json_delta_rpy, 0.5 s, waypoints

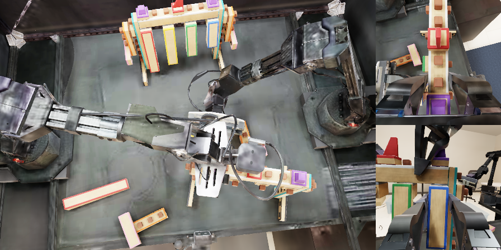R -111 -44 200, -93 25 26, 27 96 4, 31. L -163 -68 250, -13 -48 -87, -97 26 0, 31. Camera -273 25 910, 32 -2 -95, -11 -99 -1

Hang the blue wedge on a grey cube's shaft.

{"right": {"position": {"x": -5.6, "y": 2.9, "z": 1.1}, "rotation": {"roll": -0.2, "pitch": 0.1, "yaw": 0.2}, "grip": 0.00}, "left": {"position": {"x": -0.4, "y": 1.6, "z": -9.1}, "rotation": {"roll": 1.4, "pitch": -0.5, "yaw": -0.1}, "grip": 0.00}}
